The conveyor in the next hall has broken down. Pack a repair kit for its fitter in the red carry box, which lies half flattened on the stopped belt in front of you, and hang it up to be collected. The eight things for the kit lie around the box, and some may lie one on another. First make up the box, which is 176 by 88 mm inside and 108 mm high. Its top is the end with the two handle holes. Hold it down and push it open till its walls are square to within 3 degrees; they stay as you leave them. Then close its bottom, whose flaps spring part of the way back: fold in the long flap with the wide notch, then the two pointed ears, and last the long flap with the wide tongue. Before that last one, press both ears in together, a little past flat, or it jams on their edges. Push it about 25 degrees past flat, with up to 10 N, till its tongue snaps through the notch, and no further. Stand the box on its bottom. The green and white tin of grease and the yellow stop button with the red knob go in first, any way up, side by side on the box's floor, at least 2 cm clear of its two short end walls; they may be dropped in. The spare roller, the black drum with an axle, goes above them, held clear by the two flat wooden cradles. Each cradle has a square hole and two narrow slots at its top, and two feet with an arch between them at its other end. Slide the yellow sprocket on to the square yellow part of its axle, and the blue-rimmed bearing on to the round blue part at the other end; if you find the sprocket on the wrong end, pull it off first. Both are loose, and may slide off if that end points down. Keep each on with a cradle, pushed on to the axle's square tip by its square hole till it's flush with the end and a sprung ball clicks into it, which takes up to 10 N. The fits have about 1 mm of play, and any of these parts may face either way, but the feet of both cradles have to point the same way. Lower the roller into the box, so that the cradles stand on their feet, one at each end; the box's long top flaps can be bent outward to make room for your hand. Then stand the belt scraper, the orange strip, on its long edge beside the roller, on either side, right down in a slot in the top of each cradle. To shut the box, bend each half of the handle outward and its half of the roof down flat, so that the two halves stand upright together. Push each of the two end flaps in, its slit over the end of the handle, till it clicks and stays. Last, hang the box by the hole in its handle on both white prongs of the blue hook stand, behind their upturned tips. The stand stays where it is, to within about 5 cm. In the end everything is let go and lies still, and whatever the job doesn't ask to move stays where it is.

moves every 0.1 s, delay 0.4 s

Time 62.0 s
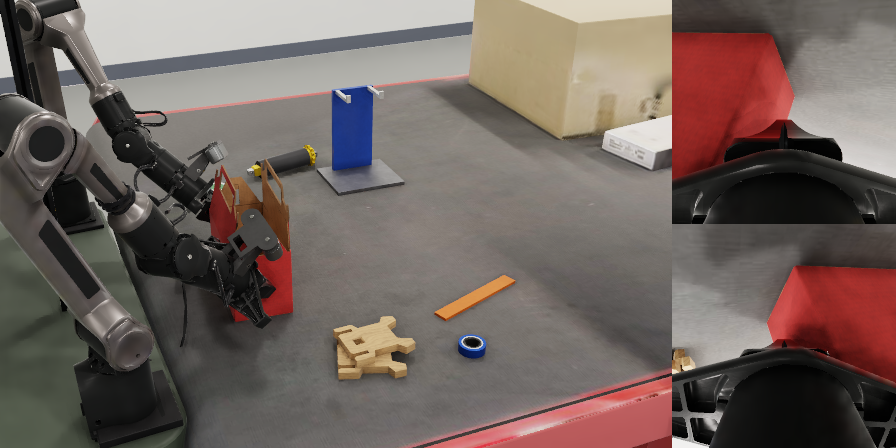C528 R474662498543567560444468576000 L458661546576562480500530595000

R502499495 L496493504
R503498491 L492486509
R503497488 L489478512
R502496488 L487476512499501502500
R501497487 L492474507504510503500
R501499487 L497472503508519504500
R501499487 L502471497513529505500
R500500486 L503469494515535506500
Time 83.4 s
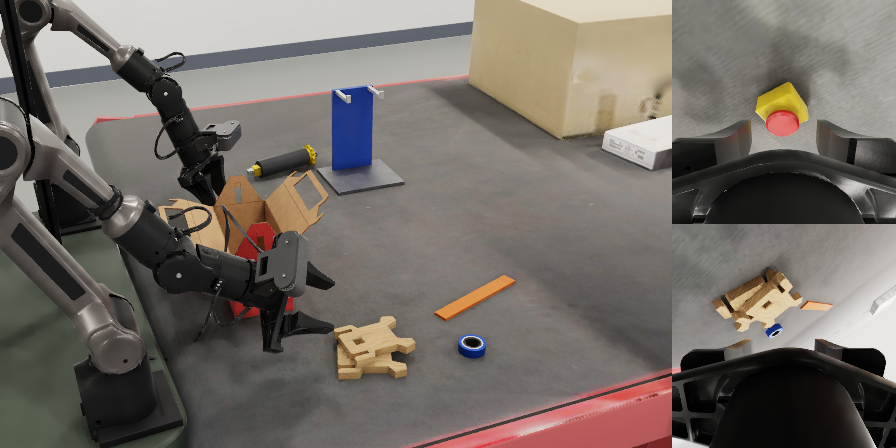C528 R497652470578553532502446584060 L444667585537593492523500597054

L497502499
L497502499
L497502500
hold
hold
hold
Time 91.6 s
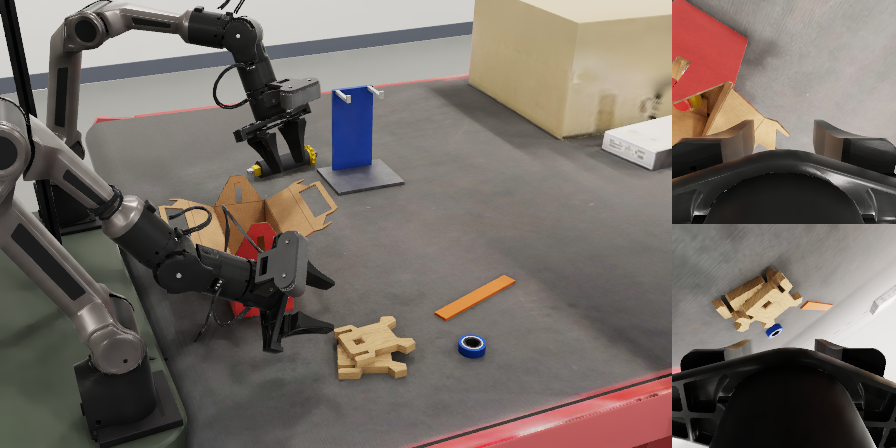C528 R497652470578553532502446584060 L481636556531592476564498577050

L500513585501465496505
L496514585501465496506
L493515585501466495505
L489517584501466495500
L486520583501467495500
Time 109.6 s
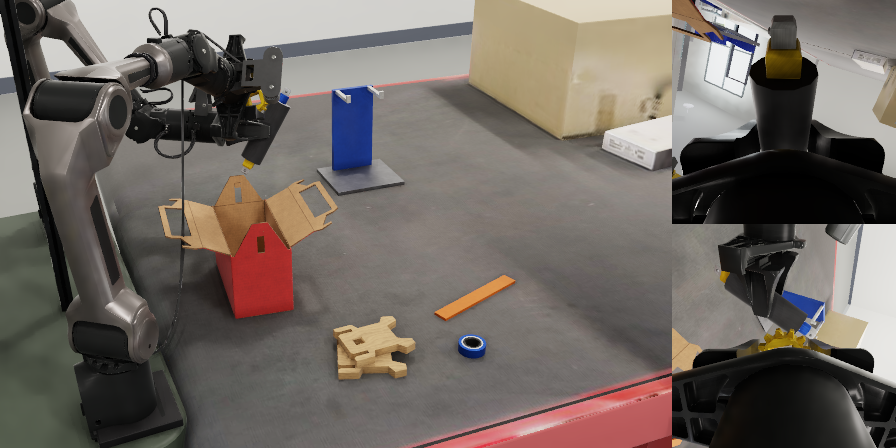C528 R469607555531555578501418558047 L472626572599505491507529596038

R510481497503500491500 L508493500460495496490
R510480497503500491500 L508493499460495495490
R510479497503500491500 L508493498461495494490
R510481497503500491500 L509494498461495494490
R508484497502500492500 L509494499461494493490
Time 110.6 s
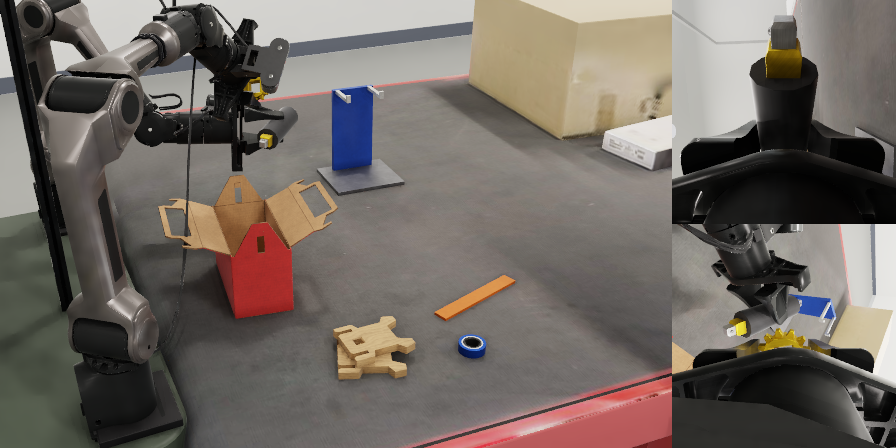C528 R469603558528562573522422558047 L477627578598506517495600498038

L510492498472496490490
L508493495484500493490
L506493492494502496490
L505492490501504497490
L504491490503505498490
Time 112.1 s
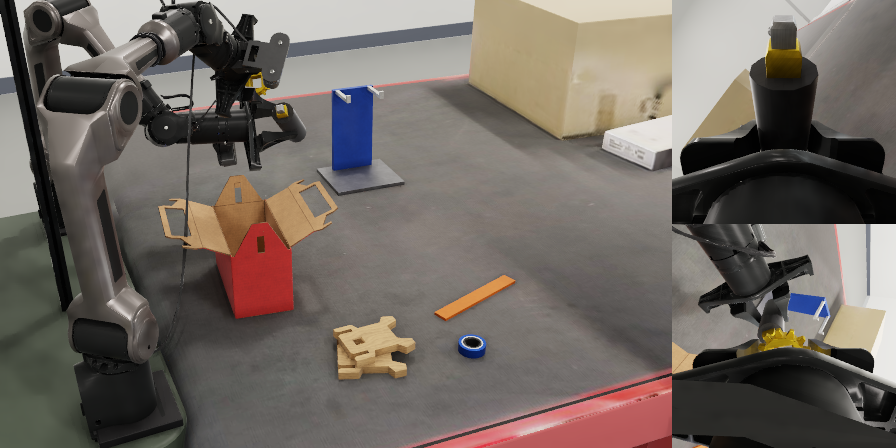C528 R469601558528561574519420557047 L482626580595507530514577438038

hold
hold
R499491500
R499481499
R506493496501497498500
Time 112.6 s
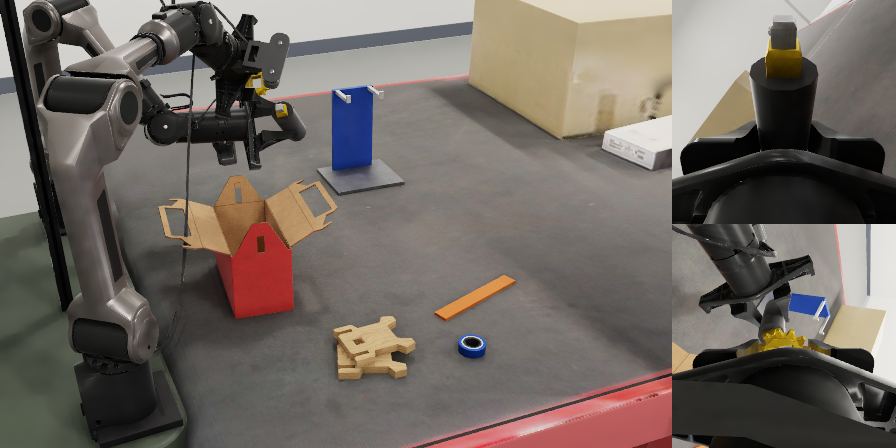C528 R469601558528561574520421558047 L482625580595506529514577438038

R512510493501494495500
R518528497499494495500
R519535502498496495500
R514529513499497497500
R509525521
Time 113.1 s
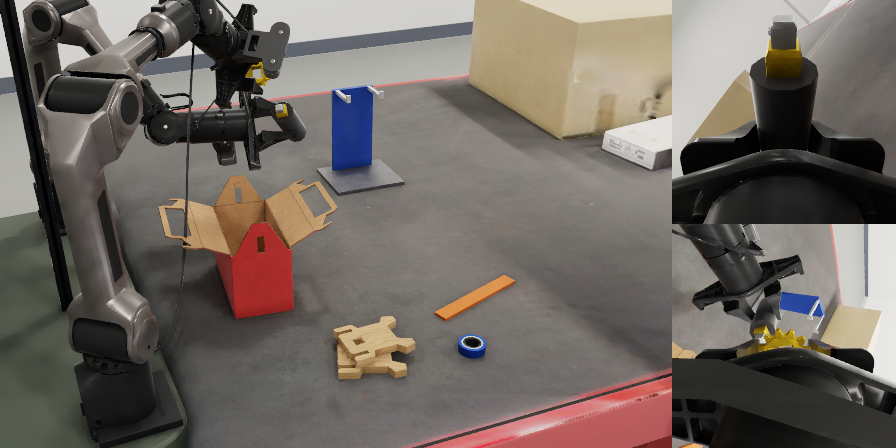C528 R470598557528560575518420558047 L482625579595507529514577438038

R504516517
R501506510
R499498505503500499500
R498495504503500499500
R498496503
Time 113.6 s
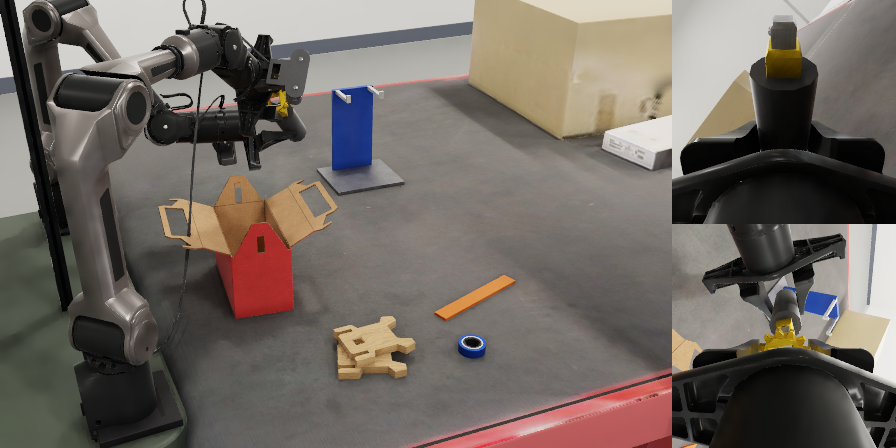C528 R477610559527562574512422561047 L482625579595507529514577438038

R497497503
R497498502
R498499501
R498499500
hold
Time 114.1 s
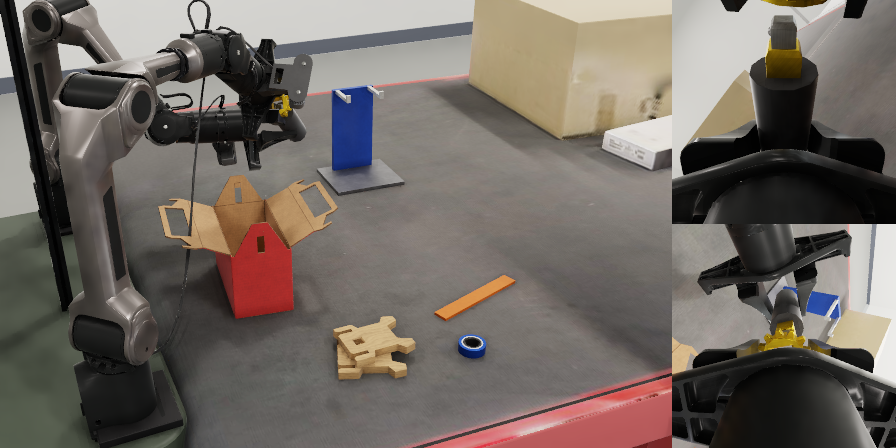C528 R477611560527561574512421561047 L482625579595507529514577438038

hold
hold
hold
hold
hold
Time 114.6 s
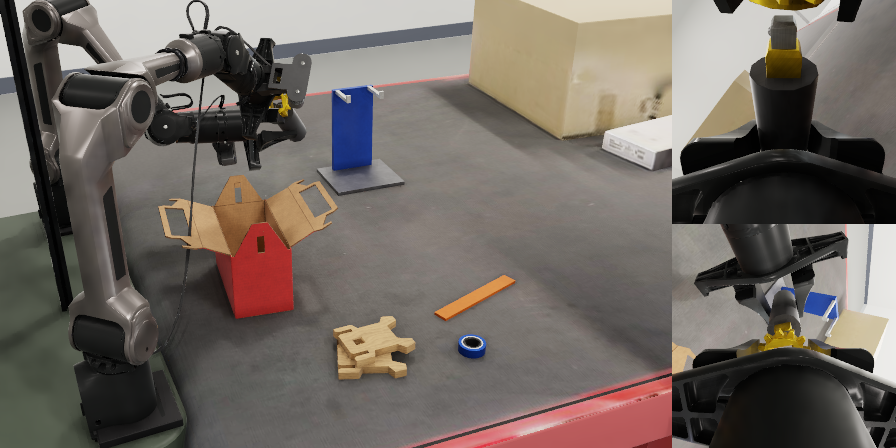C528 R477611561527560575511421560047 L482625579595507529514577438038

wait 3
R500500501
R500500502
R500502503
R501503505
R502503506
R502505507
R502505508
R502505509
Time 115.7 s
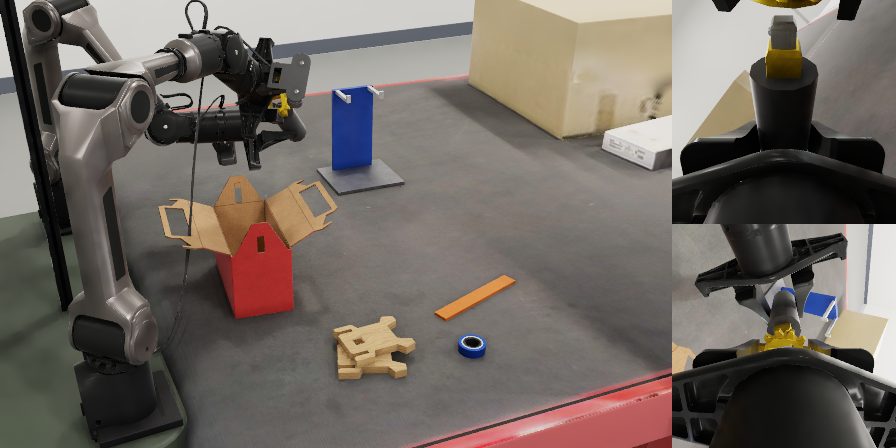C528 R477611561527560575511421560047 L482625579595507529514577438038

R503505509
R503505509
R503504509
R503504509
R502505510
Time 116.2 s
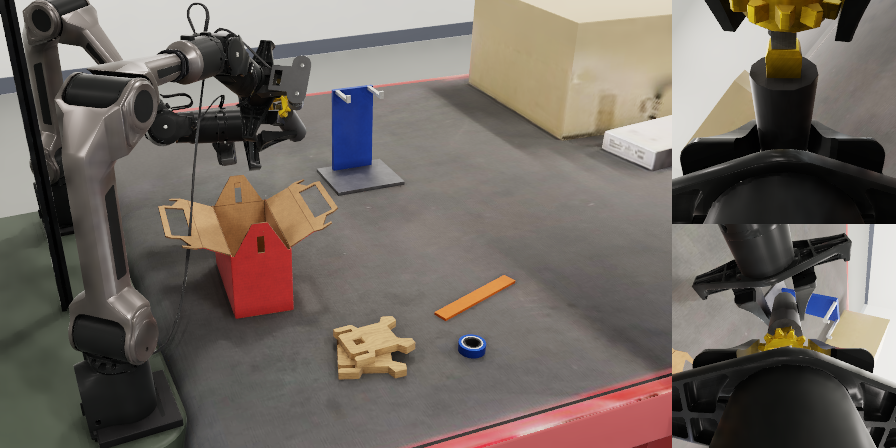C528 R477613563527561575511421560047 L482625579595507529514577438038

R503505510
R502506511
R503506510
R502505508
R502502505
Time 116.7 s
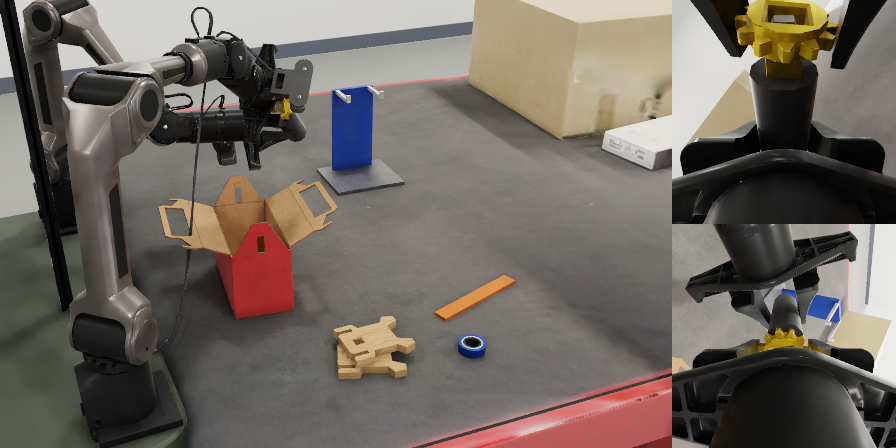C528 R478615565527561575512421560047 L482625579595507529514577438038

R501501503
R501501503
R501501503
R501501503
R501501502
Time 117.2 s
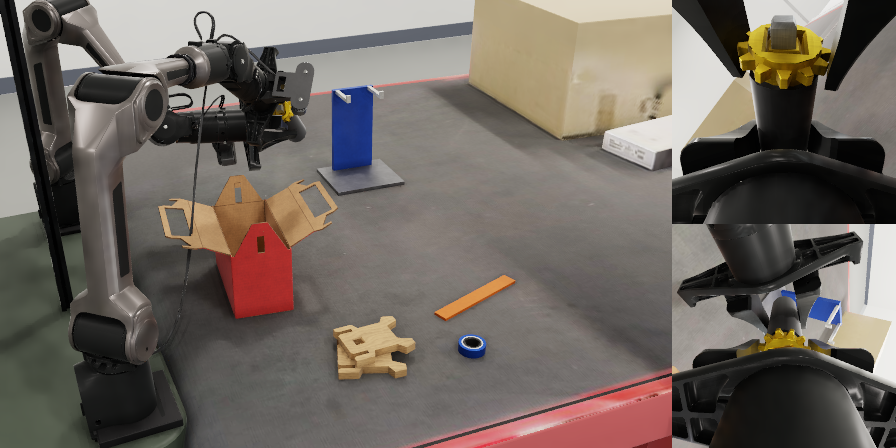C528 R478617568527560575511421560047 L482625580595507529514577438038

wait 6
R500500500500500501518
R500500500500500501518
R500500500500500500511
R500498499 L500500503
R500498499 L500500504
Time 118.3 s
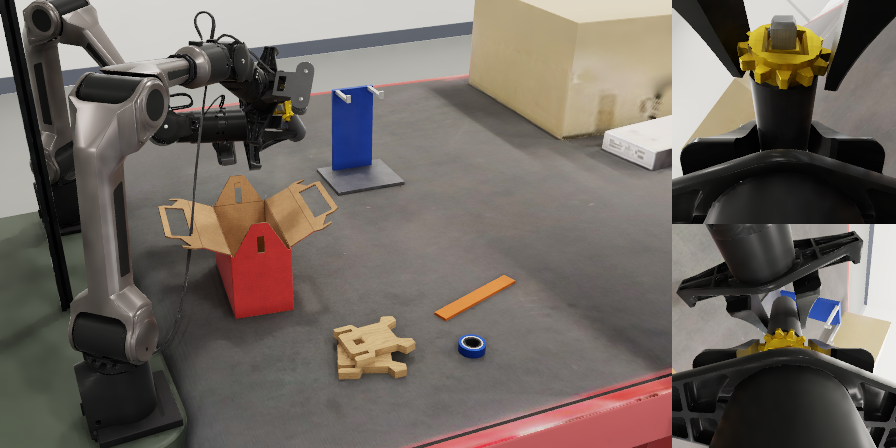C528 R478617568527560575511421560050 L482625580595507530514577438038

R500498499 L500500504
R497490487 L500500503
R495481475
R507481461496500497500
R521486453491501495500
R537501442484500492506
R545513434478500490506
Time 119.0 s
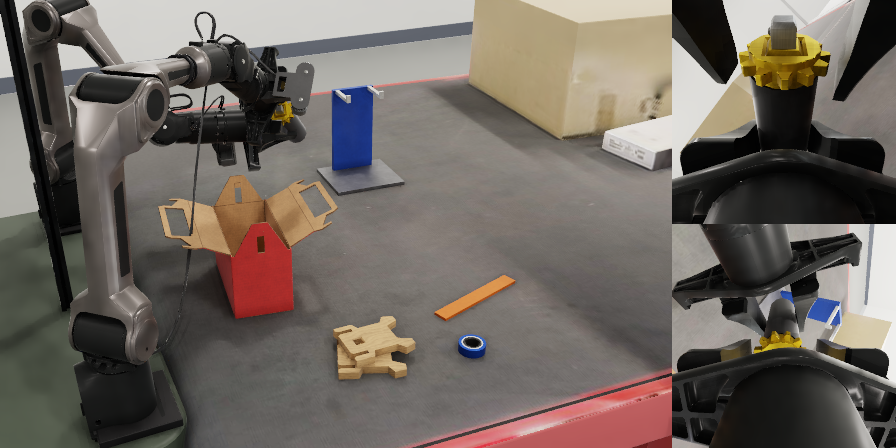C528 R478617568527560575511421560063 L482625579596507528513577438038

R546526430473497491505
R545533428470495493500
R540542429468492497500
R535548429467490500500
R529555430467488504506
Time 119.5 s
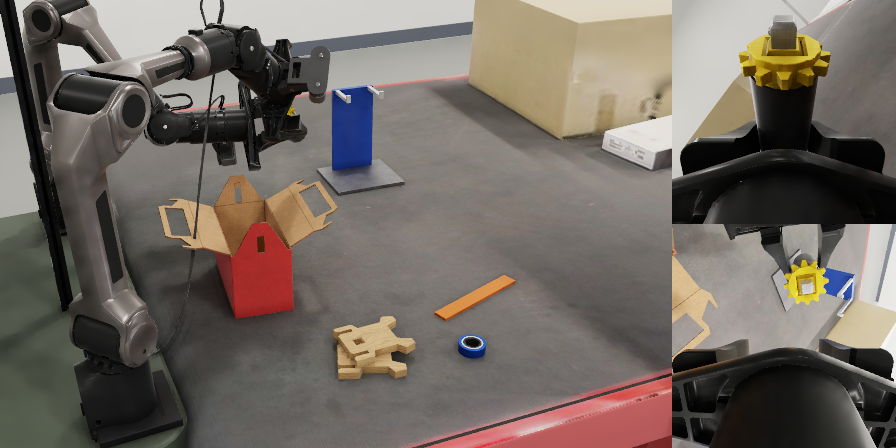C528 R489610547534567566503429570069 L482625579596507529513577438038

R526562431467487508506
R520567431468485512506
R515569431470485515500
R509570430472484519500
R504570429474484522500
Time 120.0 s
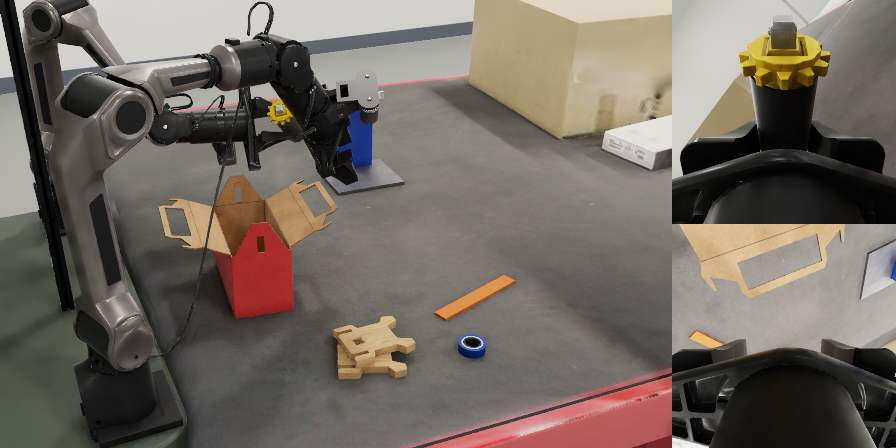C528 R504620522535583543490458590073 L482625579596507529513577438038

R497566431478485523500
R491562433480486524500
R486557448485490521500
R483552461489493518500
R481537476493496514500
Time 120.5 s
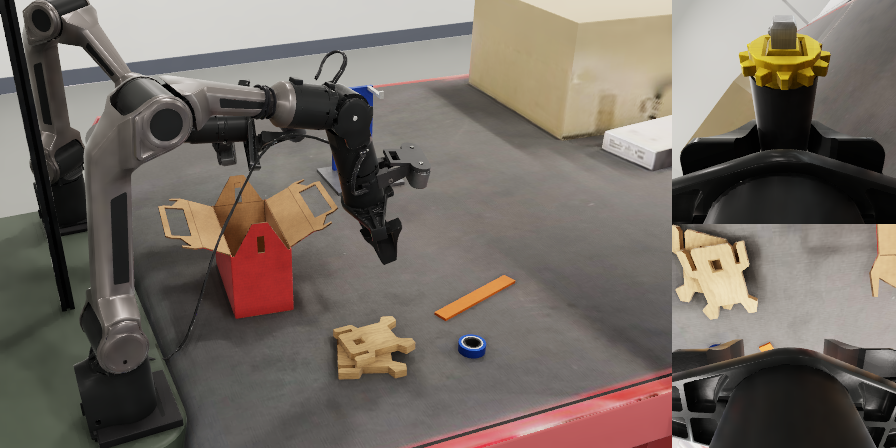C528 R516645494516598514473491596078 L482625579596507529513577438038

R482523485495498511500
R482513489496499510500
R481510490496500510500
R481510490496500510500
R481510490496501510500
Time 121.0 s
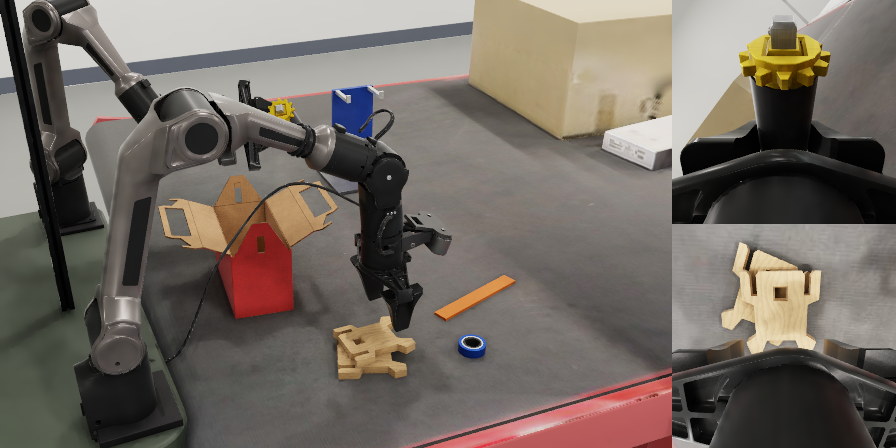C528 R517661480502600502462499593078 L482625579596507529513577438038

R482509491496501509500
R485506493497500507500
R491503496498500504500
R496501498
R498501499
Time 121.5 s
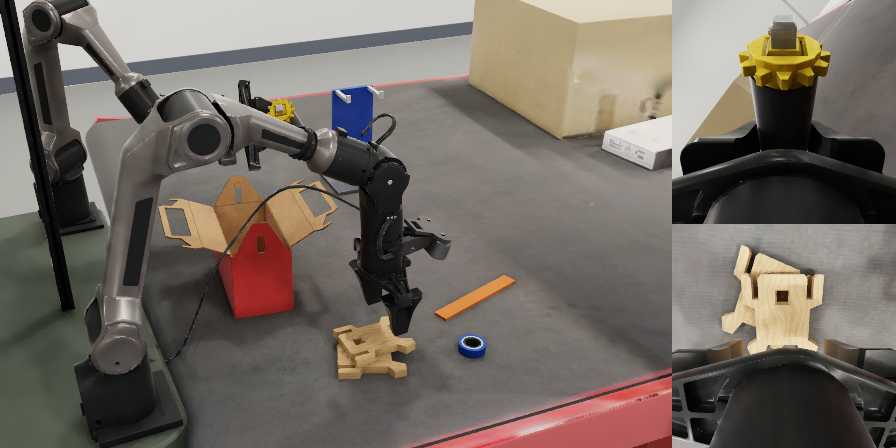C528 R516663479499600501462499592078 L482625579596507529513577438038

hold
hold
hold
hold
R501508500500501500500
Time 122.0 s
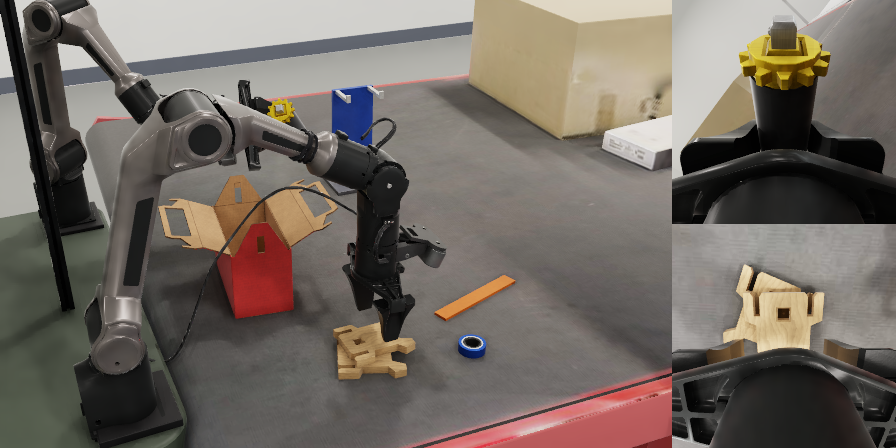C528 R513664477494600498462499592078 L482625579596507529513577438038

R501516500
R502519500
R503518501
R503512501
R503508501
R503504501
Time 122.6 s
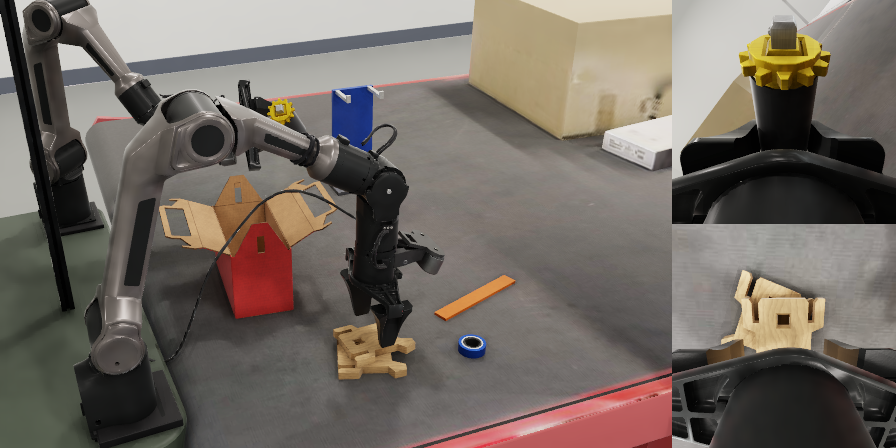C528 R512667477493600498462499593078 L482625579596507529513577438038

R503502501
R502501501
R502501501
R502500501
hold
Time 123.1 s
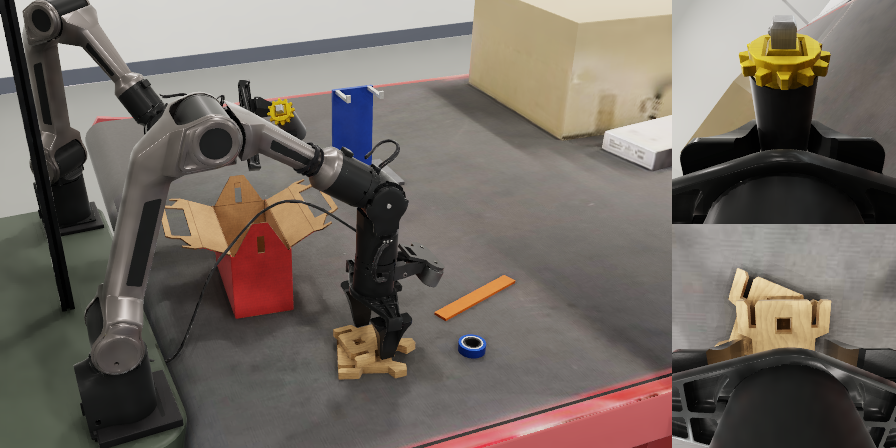C528 R512671477493600498462499593078 L482625579596507529513577438038

hold
hold
R501500500501501500467
R500500500501501500467
R500500500500500500481
R500500501500500500489
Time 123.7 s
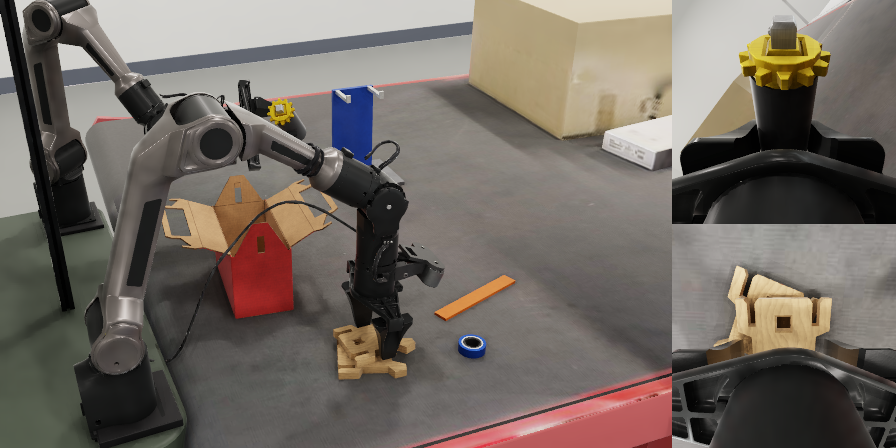C528 R513671477493600498462499593078 L482625579596507529513577438038

R500500501500500500489
R500500501500500500489
R500488501
R500476501
R504461511504502496490
R507450520507503492490
R508441534512506488490
R506435546516507486490
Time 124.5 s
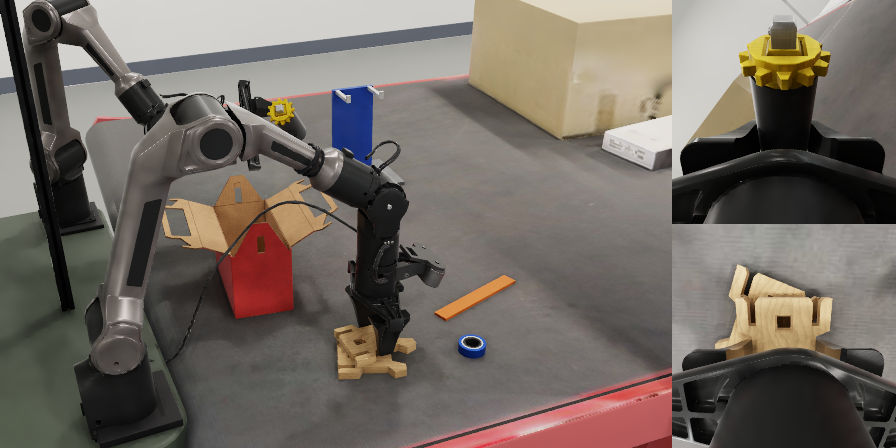C528 R513671477494600498463499593058 L482625579596507529513577438038

R501433555520507486490
R497432559522507486490
R491435563524507488490
R487437566526507490490
R481440569527506492490
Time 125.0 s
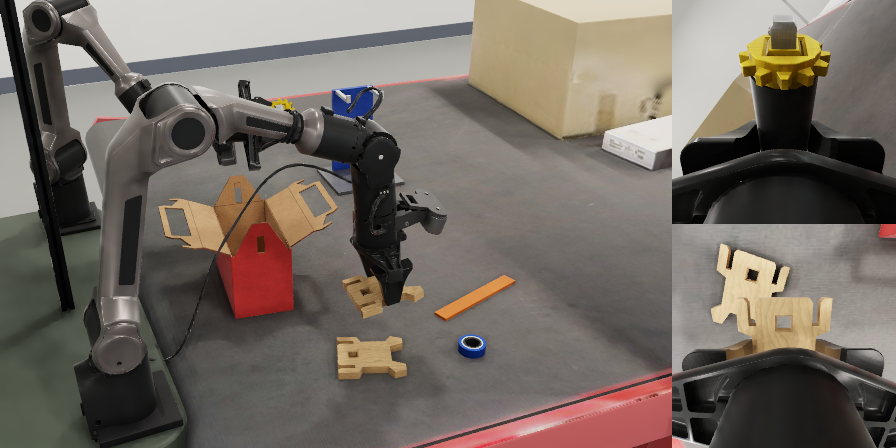C528 R516652486506599509469493595058 L482625579596507529513577438038

R477441571528505494490
R472444571528504497490
R469446572529504499490
R464449572529503502490
R460451572529502504490
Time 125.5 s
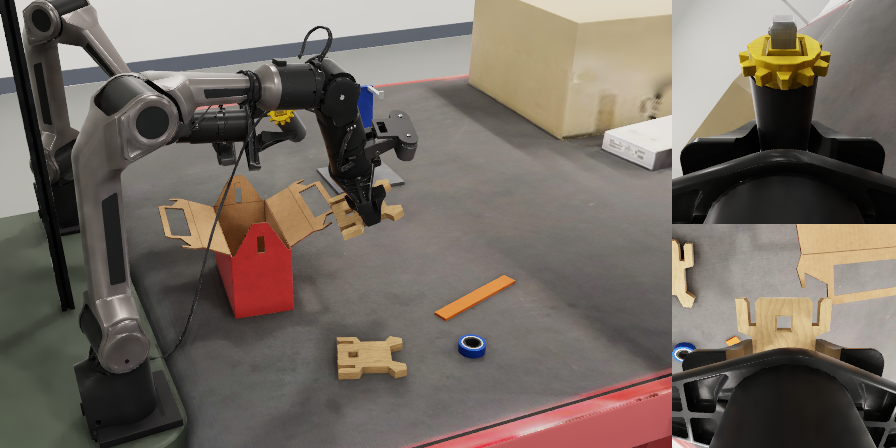C528 R511632506518593532475473593058 L482625579596507529513577438038

R458452569528501505490
R458453566528501506490
R463457559525501505490
R469460552523501505490
R485474544517501502490
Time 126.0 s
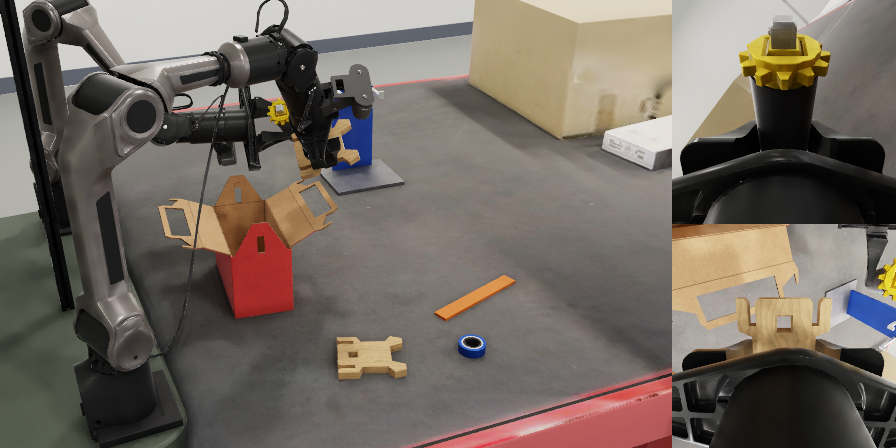C528 R496619532516581556481447582058 L482625579596507529513577438038

R499487539513502500490
R506489528510503498490
R506485519509503498490
R505478514510502497490
R504475512510502496490
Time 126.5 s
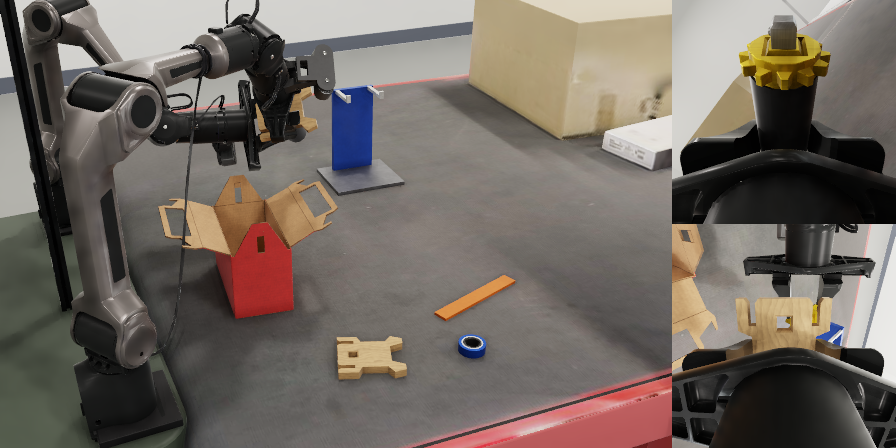C528 R480611553507568573486429569058 L482625579596507529513577438038

R504476511510502496490
R504476511509501497490
R504479508508501497490
R502486505505500498490
R501493502503500499490
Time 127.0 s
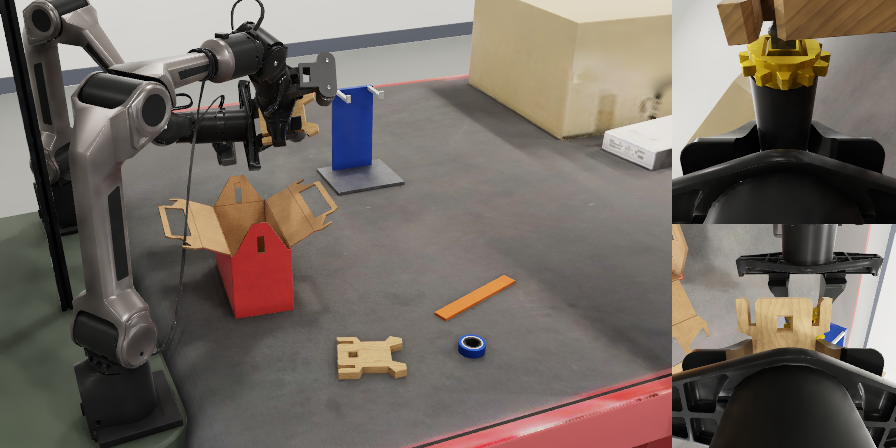C528 R481614557507568573488428568058 L482625579596507529513577438038

R500496501
R500497500
R500498500
hold
hold
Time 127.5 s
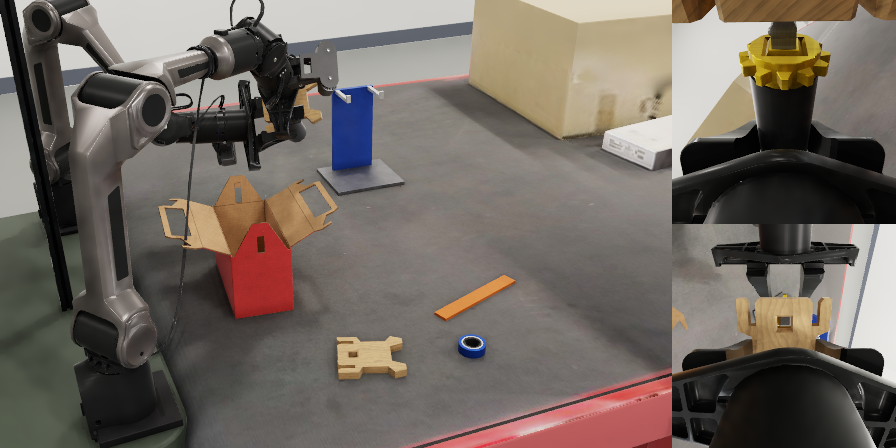C528 R482609559509563577487424563058 L482625579596507529513577438038

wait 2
R499499501
R500499502
R500501503
R501503504
R501506505
R502507505
R503509506
R503510506
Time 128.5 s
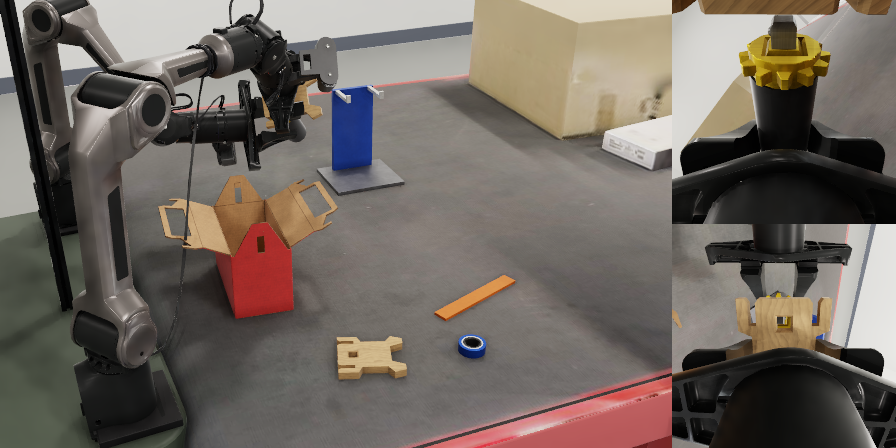C528 R482608560510561578486423562058 L482625579596507529513577438038

R503510506
R503510506
R503508504
R503508503
R502507502 L500499498
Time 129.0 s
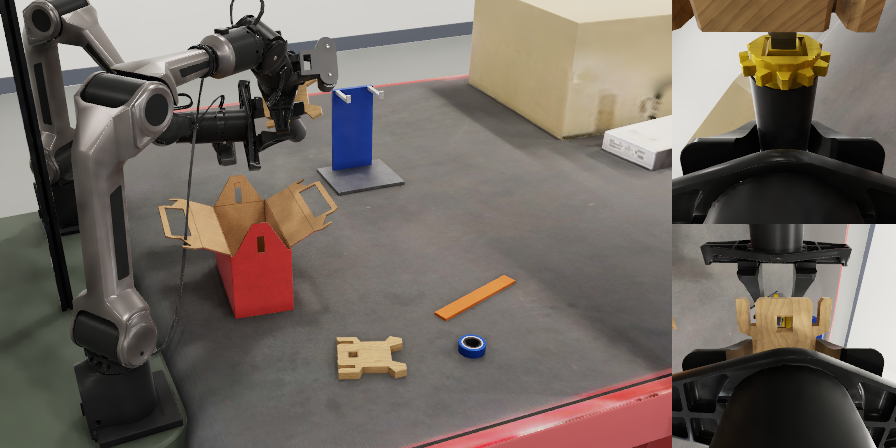C528 R482608562510561579486423562058 L482625579596507529513577438038

R502508502 L500499498
R503507502
R502507502
R502507501
R501506501 L501499498
R501505500 L501498497
R501505500 L501498497
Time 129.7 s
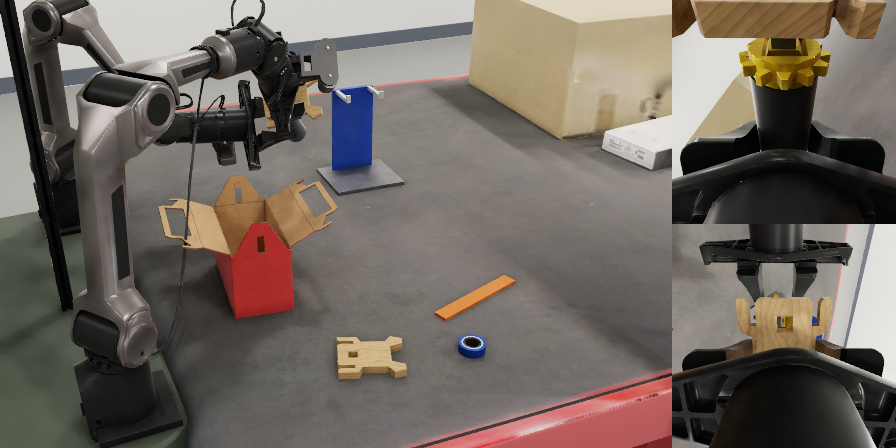C528 R482609563510561579486423562058 L482626580595507530514577438038

R501504500 L501498497
R500504500 L501498497
R500503500 L501498497
R500503500 L501498497
R501503500 L501498497
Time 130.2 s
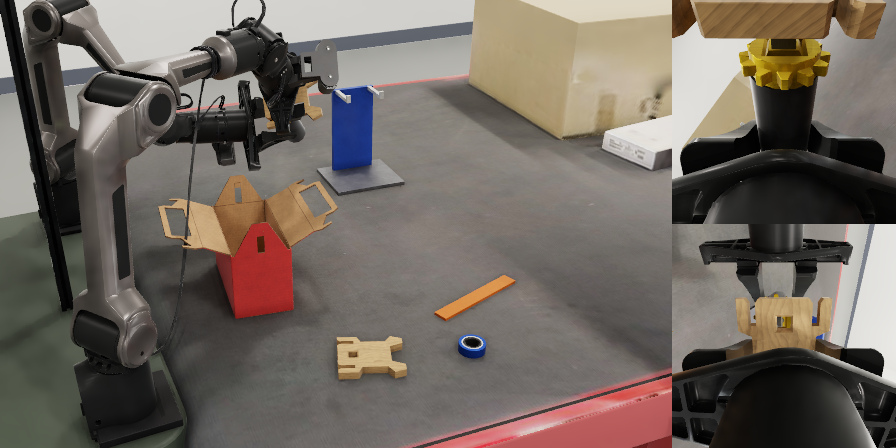C528 R482609563510561579487423562058 L482626581595508530513577438038

R501502500 L501497498
L501497498
L500497498
R500504503 L500497498
R501507505 L500497498
R502508507 L500498498
R502510509 L500497498
R502510509 L500496497
R502511509 L500495496
R502510507 L501494494
R502509505 L501494493500502498490
R501509504 L501493492501503497490
R501508504 L501492492501503497490
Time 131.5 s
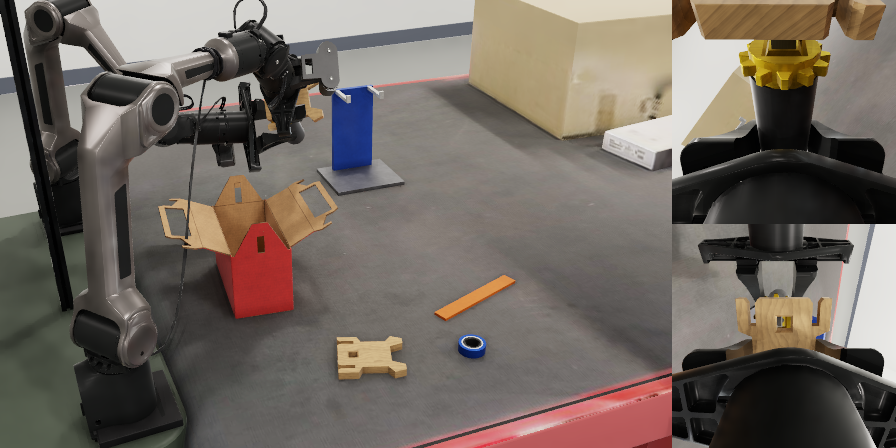C528 R483610564510561579487423562058 L481627582594509532513577438038

R501508504 L501492492501503497490
R501508504 L501492492501503497490
R501508504 L501492492501503497490
R501508504 L500492491501503497490
R501508504 L501491491501503497490
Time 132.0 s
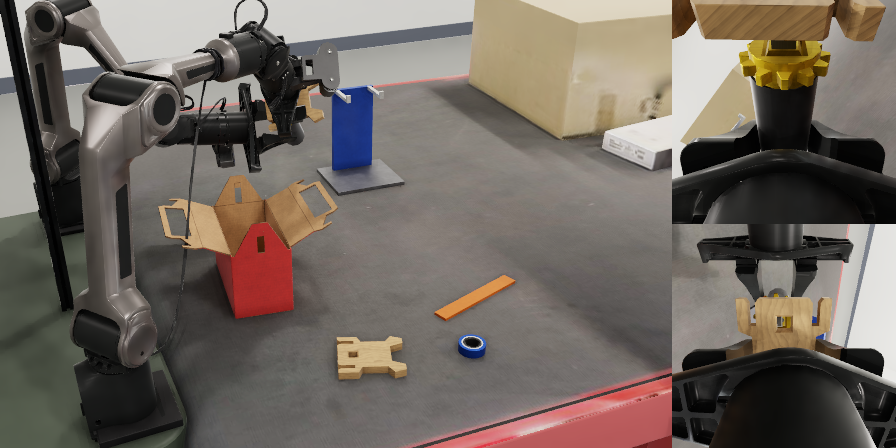C528 R483611565510561579487422562058 L481628583594510532513577437038

R501508504 L501491492501503497490
R501508504 L501491491502503497490
R501508504 L501491491502503497490
R501508504 L501491491501503497490
R501507504 L501491491501503497490
R500499495 L501491491502503497490
R498491486 L501491491502503497490
R497486479 L501491491501503497490
R494483475 L500492493501502498490
R495485481 L500495499
R497489488 L500499505
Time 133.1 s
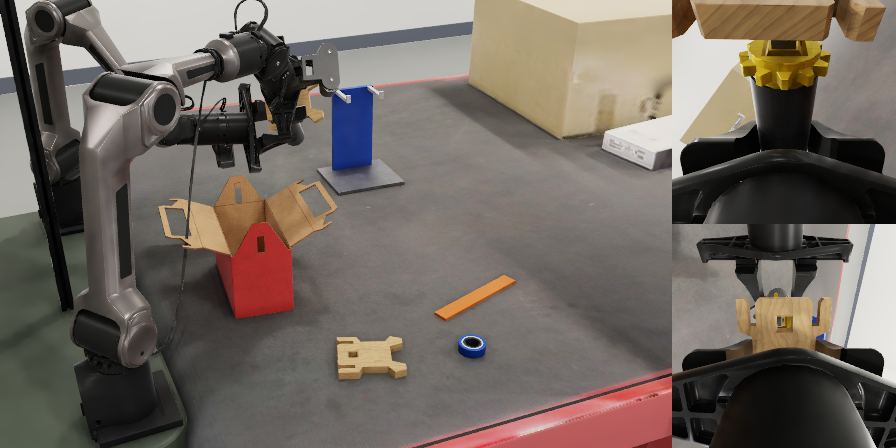C528 R483611565510561579487423562058 L481628582594510532513577437038

R498495495 L499503509500497501490
R499498498 L499505509500497501490
R499498498 L499505509500497501490
R498498497 L499505508
R498497497 L499505506
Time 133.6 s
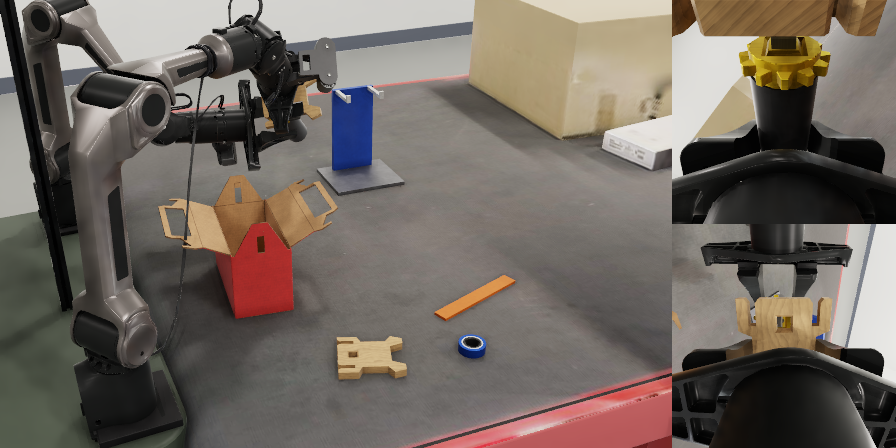C528 R482608560510561578487423562058 L482625577596506527513577438038

R498496497 L499505504
R498495497 L499506503
R497493497 L500506502
R497493497 L500506502
R498494497 L500505502
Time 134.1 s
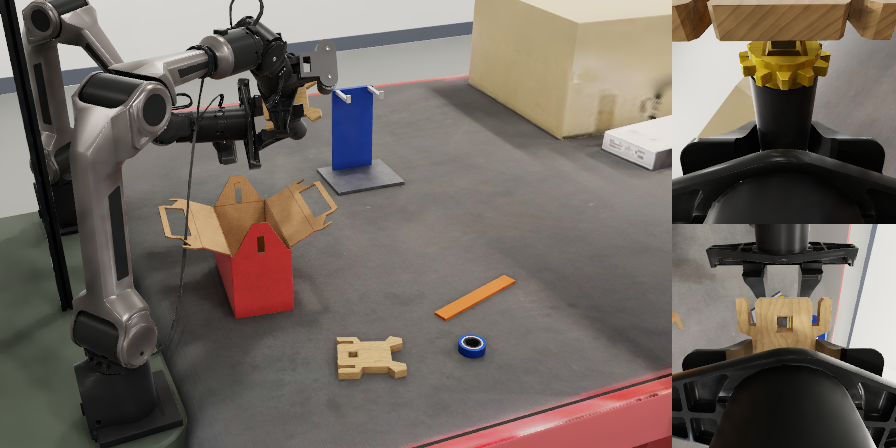C528 R482609560510562578487423563058 L482624578596505528514577438038

R498494497 L500505501
R499494498 L500504501
R500495499 L500504500
R501497500 L500503500
R501498500 L500503499
L499502499
